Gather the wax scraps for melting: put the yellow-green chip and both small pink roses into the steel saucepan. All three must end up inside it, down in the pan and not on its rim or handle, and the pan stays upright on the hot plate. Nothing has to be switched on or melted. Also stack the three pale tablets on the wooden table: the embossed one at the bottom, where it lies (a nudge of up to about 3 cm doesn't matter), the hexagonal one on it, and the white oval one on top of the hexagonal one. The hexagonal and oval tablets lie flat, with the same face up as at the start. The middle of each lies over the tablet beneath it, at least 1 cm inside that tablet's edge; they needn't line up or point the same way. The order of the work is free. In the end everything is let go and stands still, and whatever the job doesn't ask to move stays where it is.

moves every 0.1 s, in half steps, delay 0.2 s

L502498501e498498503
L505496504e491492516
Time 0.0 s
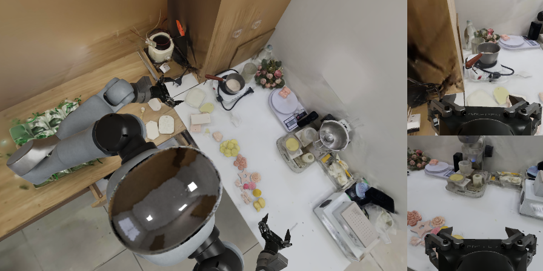C573 R613756227551557564579499438102e495716143 L510752364575556535540504408102e391707271

L508492509502504501500e482482534
L514488511504506501500e476474552
L520486517504506501500e473464565
L525488514503506502500e471456581
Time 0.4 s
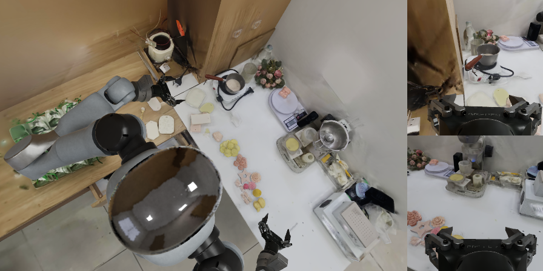C573 R613756227551557564579499438102e495716143 L512750366576555535538506408102e388704278

L531486516503506502500e475448596
L539488512500508503500e481442608
L545494507499510504500e491438618
L550500500499508504500e502434627
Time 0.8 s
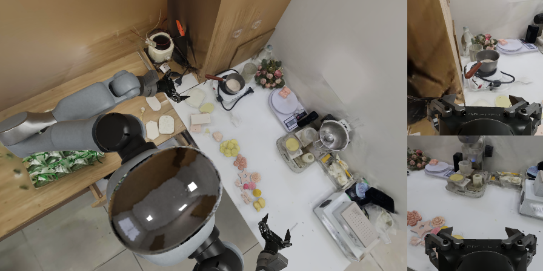C573 R613756227551557564579499438102e495716143 L519747369577556532534507406102e384694297

L554508495496508505500e517430630
L556518485493508510500e533432635
L556528479492506511500e552436637
L557538465490506513500e565442632
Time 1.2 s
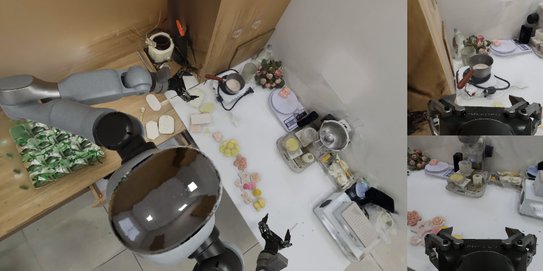C573 R613756227551557564579499438102e495716143 L530748368576560526529505404102e388681324

L550550457491504516500e582450627
L544556448490504517500e595458617
L536564439489506522500e605466607
L528566436490504523500e613476596
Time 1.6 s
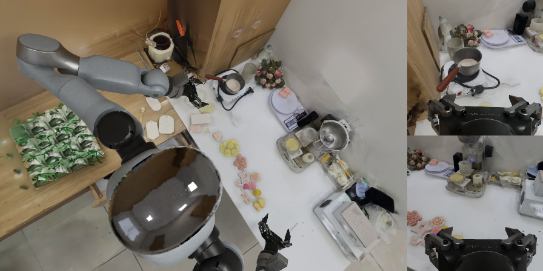C573 R613756227551557564579499438102e495716143 L541757360570569519526500403102e404670350

L521566433490504523500e617486581
L510566427492504524500e615494567
L500562434495504524500e612500555
L494558432496504522500e604506541
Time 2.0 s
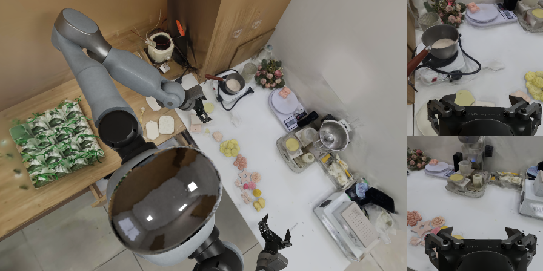C573 R613756227551557564579499438102e495716143 L545771346557581513524498403102e427667368

L489552442497504520500e594510531
L487542445497504518500e581510522
L489532459499502514500e566510515
L487526468499502512500e548510509
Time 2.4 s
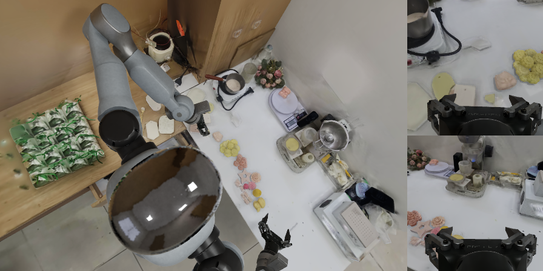C573 R613756227551557564579499438102e495716143 L543782333545589509522499402102e446668375

L493514482500502507500e528506503
L499506494e512502501
hold
hold
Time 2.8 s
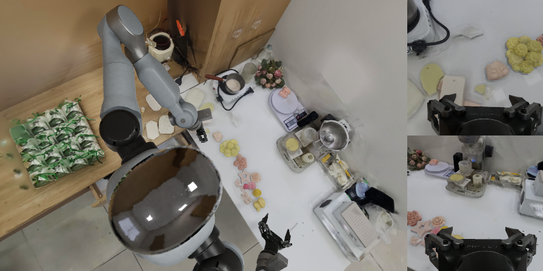C573 R613756227551557564579499438102e495716143 L541785329539592508520500402102e453669377

hold
hold
L500504503500500500460
L500506503500500500460
L502508504500500500460
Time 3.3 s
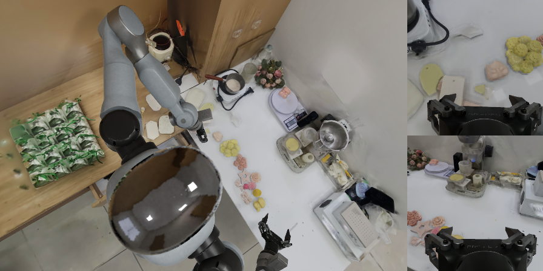C573 R613756227551557564579499438102e495716143 L541785329539592508521500402093e455669377

L503508502500500500463e532474504
L503508502501500498476e539466505
L502508507501502498487
L504512505
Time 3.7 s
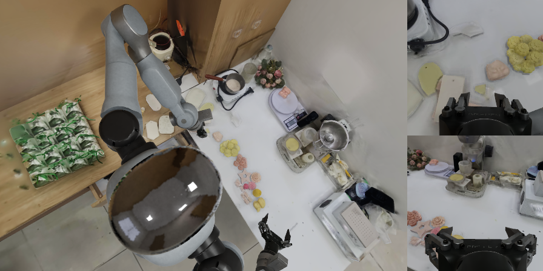C573 R613756227551557564579499438102e495716143 L542787329540591508521500402040e458667377

L507512508e529488502
L508518503e542486501
L510522507
L508520506
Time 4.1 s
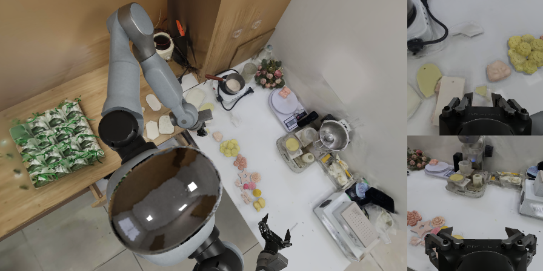C573 R613756227551557564579499438102e495716143 L543790330540591508520499402037e463665377

L505516504
L503508500500500500462e523492500
L503502500500500500462e518488499
L502500501500500500474
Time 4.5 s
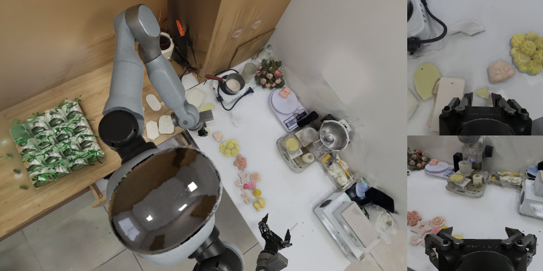C573 R613756227551557564579499438102e495716143 L544793330540591508520499402026e467664378

L500500503500500500476
L500500500500500500476
L500500500500500500476
L500488500
L500476500
L500452500
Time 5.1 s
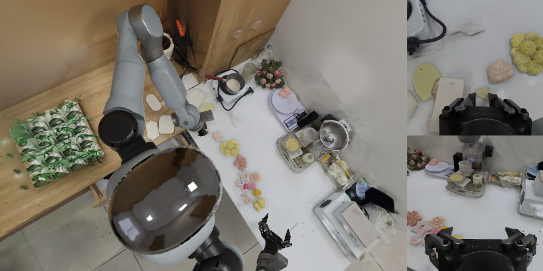C573 R613756227551557564579499438102e495716143 L544792330540591508520500402024e468662377

L500436497
L504456495
L502486494
hold
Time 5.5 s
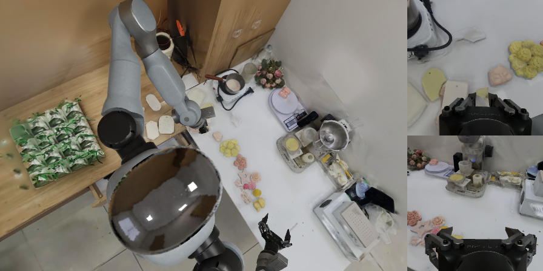C573 R613756227551557564579499438102e495716143 L545783331540591508520500402024e464658377

hold
L511484518500502503507
L524468538498502506500
L539458555499502504500
L538460559501502506500
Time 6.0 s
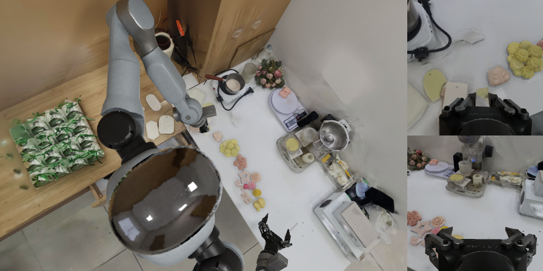C573 R613756227551557564579499438102e495716143 L546780333537593506519499402024e462655377

L537462558501502506500
L539460557501504506500
L537462558500504507500
L538462559500502507500e531446489
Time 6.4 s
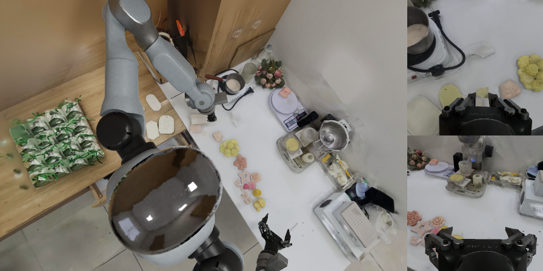C573 R613756227551557564579499438102e495716143 L552773343532595504516499401024e462648376

L538462559501502506500e541438486
L536464562502504507500
L531468561501502508500
L536466562501502508500e547452481
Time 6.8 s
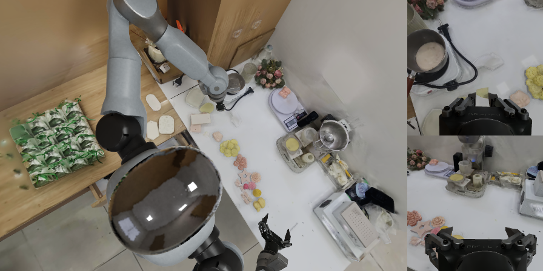C573 R613756227551557564579499438102e495716143 L559766354526596502512499401024e468639373

L540464560501502508500e564434468
L538466566501502508500
L535472569501502508500
L536474572504502508500e587440445
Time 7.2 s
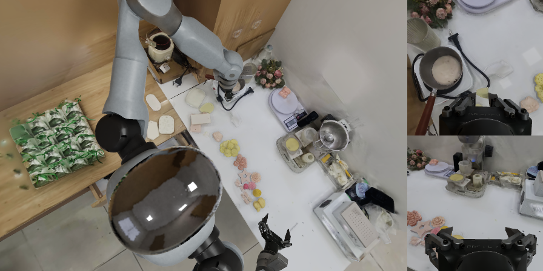C573 R613756227551557564579499438102e495716143 L566759363520598500510498401024e480629367

L536478572504502508500e588456446
L537484573502502507500
L537504573502502507500
L535520567502502507500e578526476
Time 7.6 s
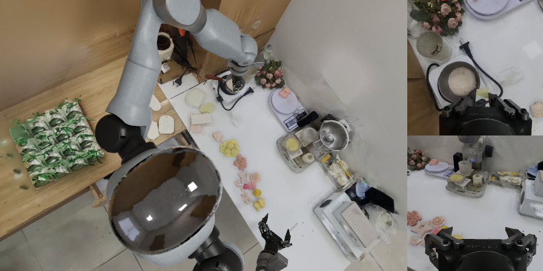C573 R613756227551557564579499438102e495716143 L573755375514599499507498400024e496621359

L522536547e567528481
L514542531
L504542515500500503500
L504522508e536510482
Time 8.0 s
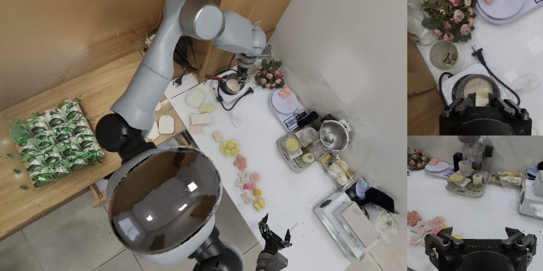C573 R613756227551557564579499438102e495716143 L577762384511599500506499400024e508625354

L504516505e535502477
L501518506
L498522503
L500520500
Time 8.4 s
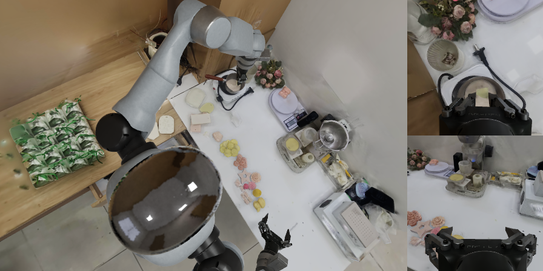C573 R613756227551557564579499438102e495716143 L578767385510599500506499400024e514628352

L503516500e518506489
L503514500e521504486
L499512502
L499512502
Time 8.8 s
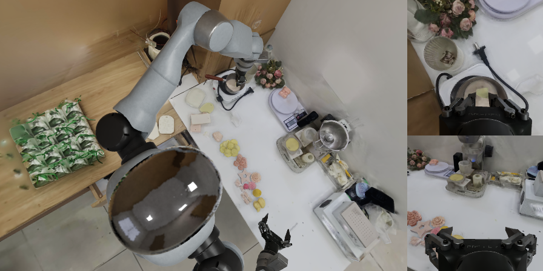C573 R613756227551557564579499438102e495716143 L578770385510599500506499400024e516629352

L502512501
L502508501500500500514
L503502500500500500511
L503500500500500500508
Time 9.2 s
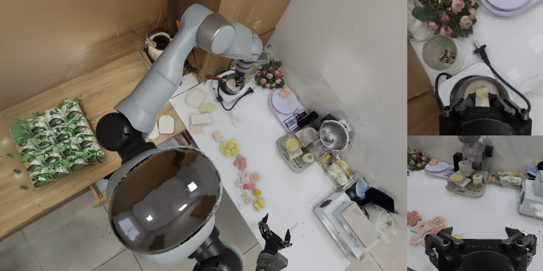C573 R613756227551557564579499438102e495716143 L578772385510600500506499400027e517630351

hold
hold
hold
hold
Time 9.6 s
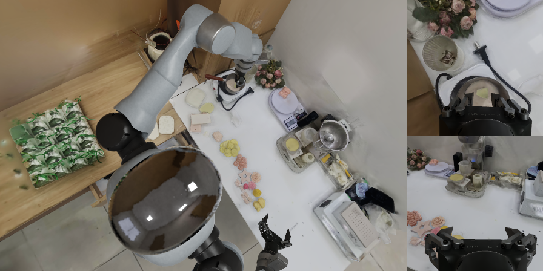C573 R613756227551557564579499438102e495716143 L578772386510600500506499400035e516628351

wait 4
L499460494
L500420490501502498500
L505422474502502494500
L497450450501502496500
L494476428498504496500
L500484427
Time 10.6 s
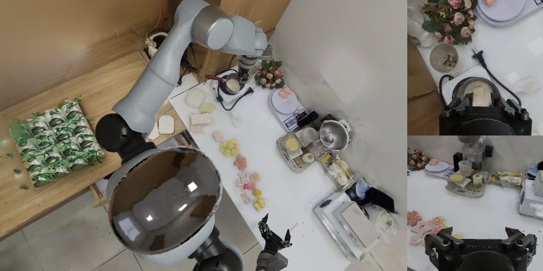C573 R613756227551557564579499438102e495716143 L578759380512599501506500400035e513620347

L497494425500502497500
L500498424501504496500
L497502425499504494500
L498504426499504494500
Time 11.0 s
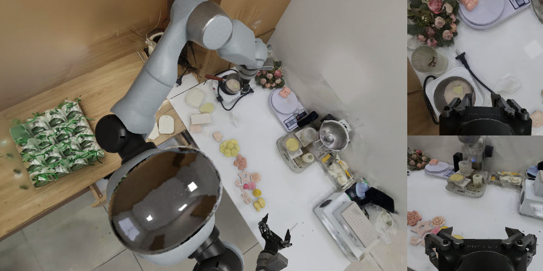C573 R613756227551557564579499438102e495716143 L580756366516599501504500400035e511613343

L497504428
L498506426501504496500e483496510
L500508427499504494500e477502520
L498510423496502495500
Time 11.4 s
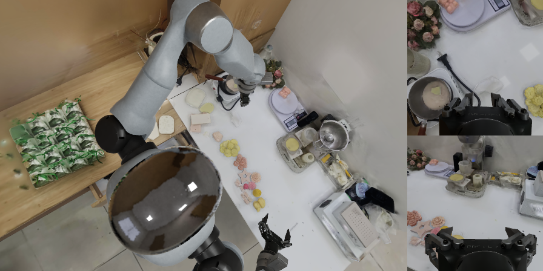C573 R613756227551557564579499438102e495716143 L580757352520598501502501400035e511610341

L500512424499504494500
L497512425499504494500e494510515
L498510426499504494500e488518529
L498514426498502493500
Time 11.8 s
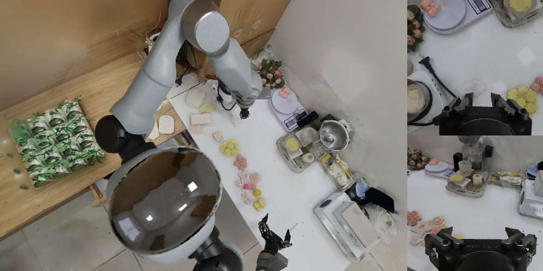C573 R613756227551557564579499438102e495716143 L581759337524597501500501400035e510611342

L500516424499504494500
L496516426500504497500e506530522
L498516426499504494500e502542534
L498516426498504493500
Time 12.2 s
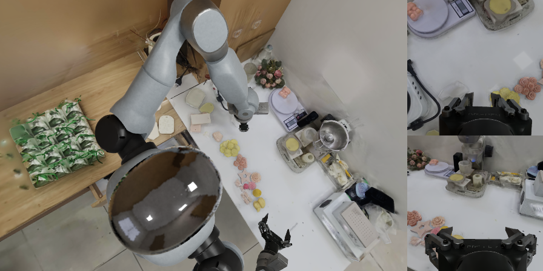C573 R613756227551557564579499438102e495716143 L582762323528596500498501400035e511614345

L498516426499504494500
L500516427499502494500e518546519
L500518427498504496500e517560530
L500518427496504495500
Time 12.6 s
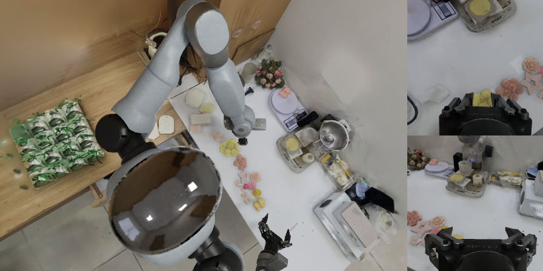C573 R613756227551557564579499438102e495716143 L582765309533594500497501400035e514621347

L503518430499504494500
L500520430501502496500e531560509
L502520431499502494500e527574518
L503520427496502495500
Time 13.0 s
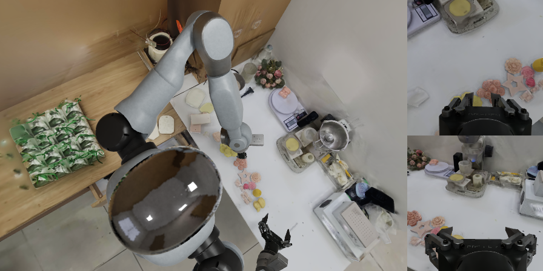C573 R613756227551557564579499438102e495716143 L583769295536593499495501400035e521631348

L504520428499504494500
L505522431499504494500e534572495
L507524438e525588504
L508526436498500496500
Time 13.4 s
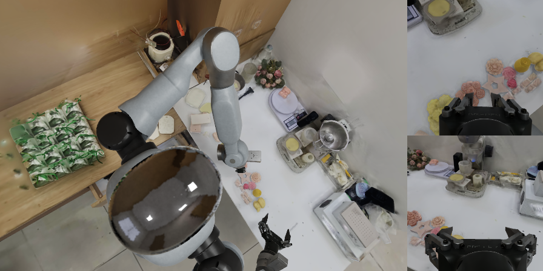C573 R613756227551557564579499438102e495716143 L584773280540592498492501400035e528643347

L509512462
L506514469e508554499
L511518468501500496500e508564499
L506520462
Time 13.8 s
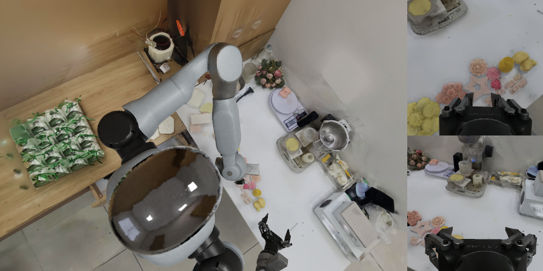C573 R613756227551557564579499438102e495716143 L585777271542591497492501400035e533655345

L506510479
L510510487
L510514490e501534498
L510514490e500536500
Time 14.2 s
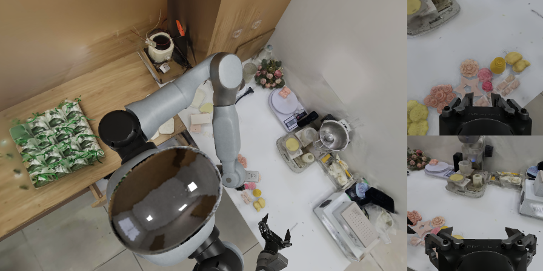C573 R613756227551557564579499438102e495716143 L586780265542590496492500400035e535664344

L506512492
L508508493500500497500
L508508493
L505510496
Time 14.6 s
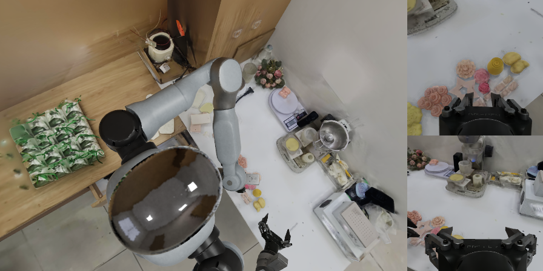C573 R613756227551557564579499438102e495716143 L588782263543590496492500400035e536668343

L506510495
L505508496
L503504500
hold
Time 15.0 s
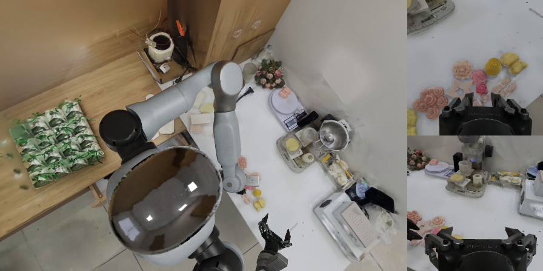C573 R613756227551557564579499438102e495716143 L588784261543590496492500400035e536670342

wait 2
L509516502
L514532501
L513534502
L513526502
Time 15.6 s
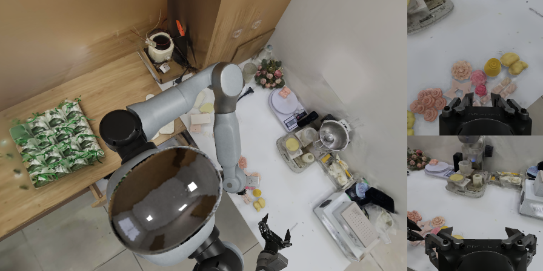C573 R613756227551557564579499438102e495716143 L590788261543590496492499400035e537671341

L512518501
L509516502
L506514502
L504510501
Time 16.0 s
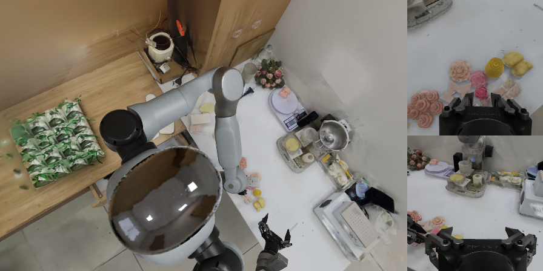C573 R613756227551557564579499438102e495716143 L592792261544590496492500400035e538674339

L504506501500502500465
L502502501500502500465
L500500503500500500475
L500500503500500500475
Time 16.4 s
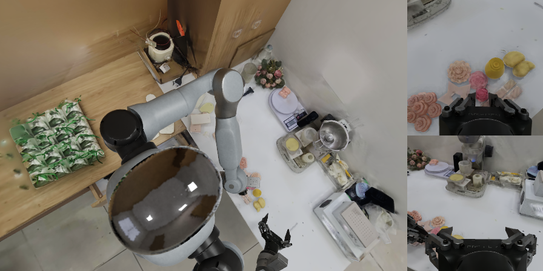C573 R613756227551557564579499438102e495716143 L593793261544590496491499400025e538675339

L500500503500500500475
L493488502
L488476503
L477452500
L470436500
L480456497
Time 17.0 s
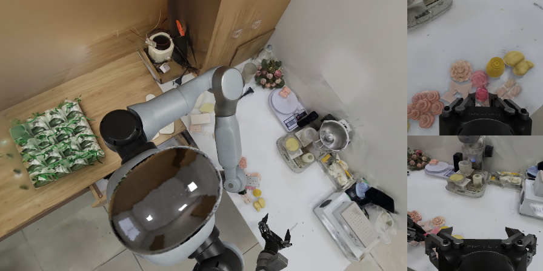C573 R613756227551557564579499438102e495716143 L590789262543590496492500400025e537673341

L492484494
hold
hold
hold
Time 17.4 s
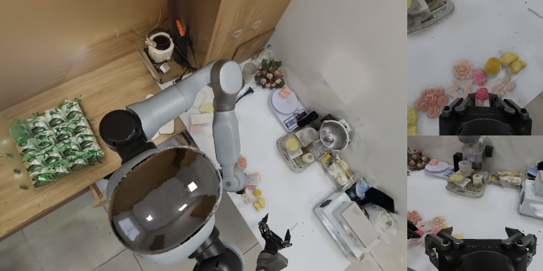C573 R613756227551557564579499438102e495716143 L587783262543590496491499400025e535668344

L498490526500504503507
L495480554501508506500
L495478569504510505500
L490480563502512507500
L492478564502512507500e451468545
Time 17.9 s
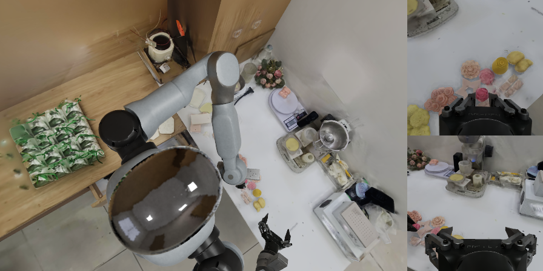C573 R613756227551557564579499438102e495716143 L587780270540591494486500401025e530663349

L494478568502510507500e448472546
L493478562500512507500
L494478564502512507500
L495480569504512508500
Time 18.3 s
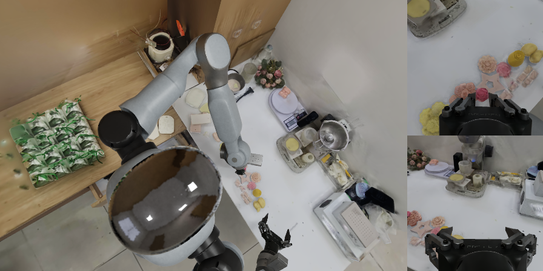C573 R613756227551557564579499438102e495716143 L585776283534593491477499403025e521656357

L495480569502514507500
L497480573504512505500e472436504
L494480571504512508500e482426491
L497478573507514508500
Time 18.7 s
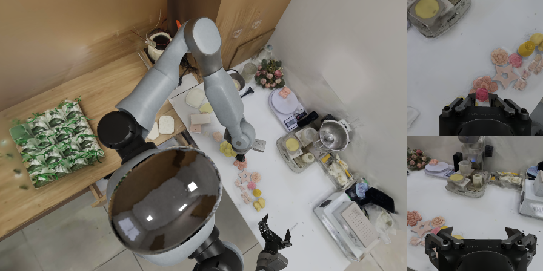C573 R613756227551557564579499438102e495716143 L582772296528595489468498405025e513648362

L497480573507512508500
L496482572504512508500e485446486
L497480570504512508500e493438477
L499480577508512506500
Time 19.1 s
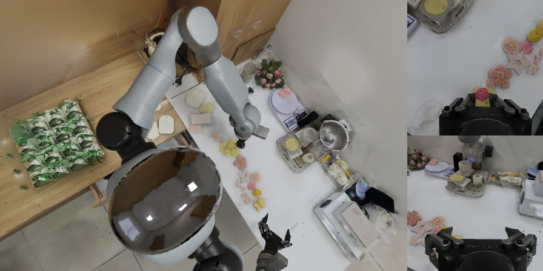C573 R613756227551557564579499438102e495716143 L580768309521597488457498410025e508637361

L496482575507514508500
L494482574507514508500e501454473
L499480574505512506500e509444462
L498480576507514508500
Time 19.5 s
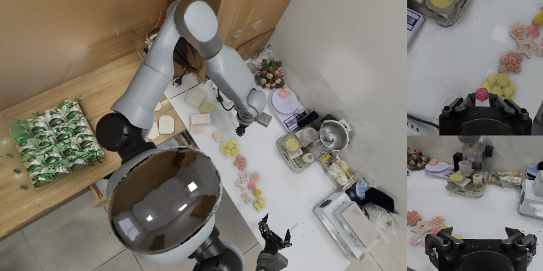C573 R613756227551557564579499438102e495716143 L579764323514599490448499415025e507628357

L496484578508512506500
L498484572508512506500e513468467
L496484572507512508500e519466462
L496482578508514506500
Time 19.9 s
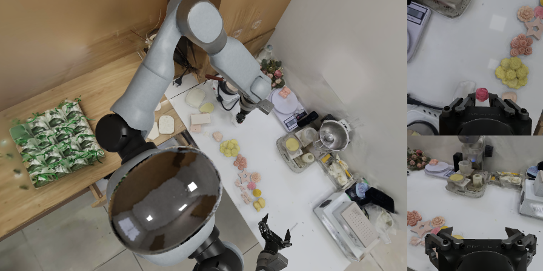C573 R613756227551557564579499438102e495716143 L577761336508599493439499421025e508621352

L496484578508512506500
L497484573506512505500
L497486573508514503500
L496488575509512504500
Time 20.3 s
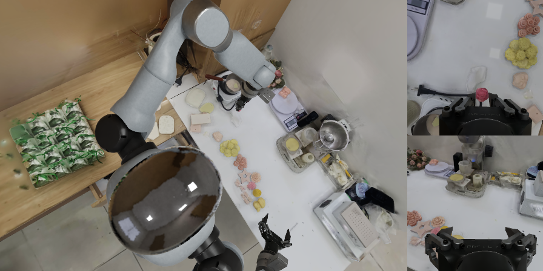C573 R613756227551557564579499438102e495716143 L576758351502600497431499428025e510618348

L496490572508512506500
L497492573506512505500
L494496574506512505500
L494502574506512505500e496522522
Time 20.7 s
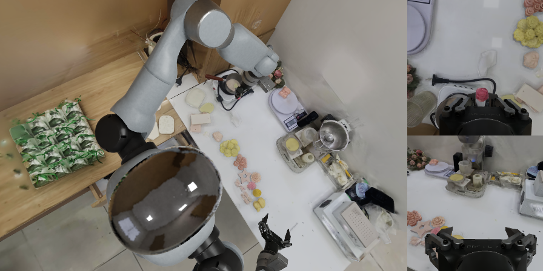C573 R613756227551557564579499438102e495716143 L574756365498600502424500435025e511619349

L494506574506510505500e493528525
L496516568506508502500
L498522566506510502500
L494516541503506502500
